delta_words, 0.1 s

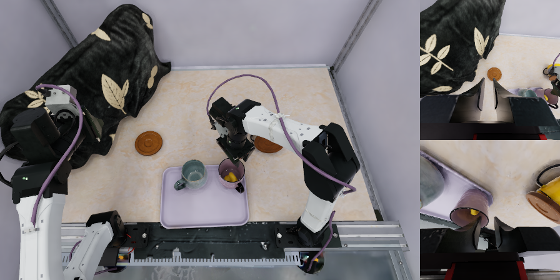R 82 763 346, -4 100 4, 80 1 60, 33. L -334 556 375, 5 37 93, 100 -9 -2, 20. Camera 855, -2 87 49, 100 2 0

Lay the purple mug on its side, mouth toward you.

R right 6 down 15 near 8 tipnear 2 cw 1 tipright 2 close 1 L right 0
